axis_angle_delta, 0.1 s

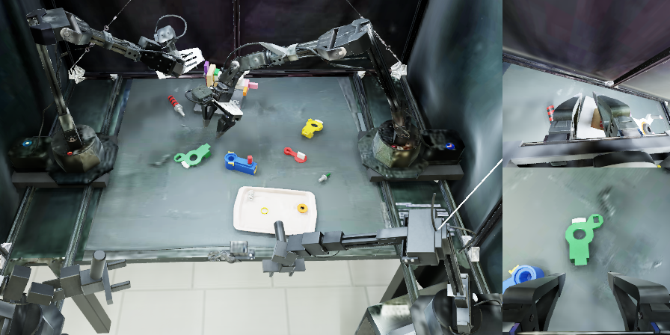R 75 76 81, -30 41 -86, 80 60 0, 53. L 306 167 141, 81 -12 -57, 12 -92 37, 22. Camera -883 -16 1017, 65 -2 -76, -2 -100 0

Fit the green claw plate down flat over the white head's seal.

right position: -1.2 0.4 -1.7; rotation: 0.00 0.41 0.91 2.2; gripper: 5.4
left position: 0.0 0.0 0.0; rotation: 0.55 0.29 -0.78 0.1; gripper: 2.3
